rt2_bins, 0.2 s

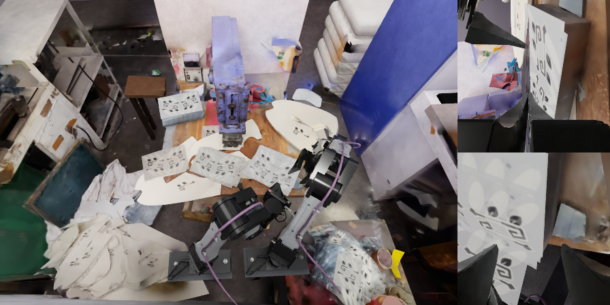R 320 -271 59, 17 47 -87, -45 -74 -49, 69. L 267 -178 93, 69 -65 -32, -27 17 -95, 0. Camera -93 26 1014, 50 -1 -87, -5 -100 -2

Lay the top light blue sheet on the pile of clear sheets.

0 137 122 131 126 127 128 57 127 128 141 128 128 128 255
